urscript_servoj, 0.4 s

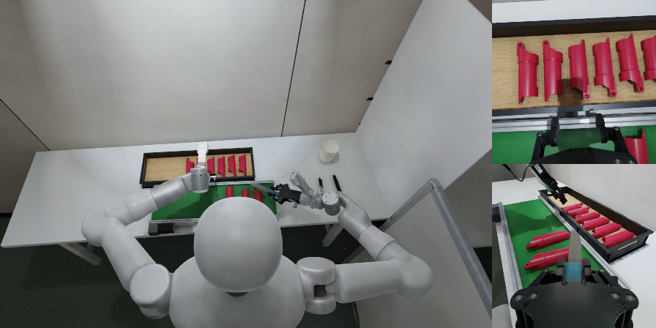R joints 35 78 -59 -107 62 -1 31, 422 -164 133, 45 82 -36, 88 -48 0, 23. L joints -81 40 87 -103 -136 19 72, 522 121 118, 56 0 -83, 3 -100 2, 48. Camera -149 -12 1237, 54 -4 -84, -5 -100 1
servoj([0.6105, 1.3626, -1.0259, -1.8741, 1.0880, -0.0234, 0.5409]) # right
rq_move(173) # right
servoj([-1.4089, 0.6973, 1.5253, -1.7922, -2.3740, 0.3297, 1.2590]) # left
rq_move(83) # left

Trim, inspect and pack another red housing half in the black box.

rq_move(255) # right
servoj([-1.3860, 0.6385, 1.5369, -1.9092, -2.3554, 0.1927, 1.3544]) # left
rq_move(79) # left
